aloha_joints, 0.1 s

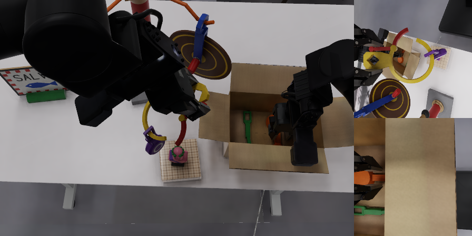R joints -62 -24 71 -45 65 -66 47, 479 -204 38, 0 0 -100, -3 100 0, 27. L joints -100 40 -86 -112 -72 -65 -13, 411 25 332, 21 -47 -86, 91 40 0, 45. Camera 137 33 861, 40 4 -91, 9 -100 0
[-1.739, 0.693, -1.507, -1.954, -1.261, -1.138, -0.221, 0.42, -1.083, -0.420, 1.241, -0.782, 1.128, -1.157, 0.823, 0.25]

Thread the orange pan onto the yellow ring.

[-1.739, 0.693, -1.507, -1.954, -1.261, -1.138, -0.221, 0.00, -1.091, -0.380, 1.272, -0.712, 1.183, -1.146, 0.745, 0.25]
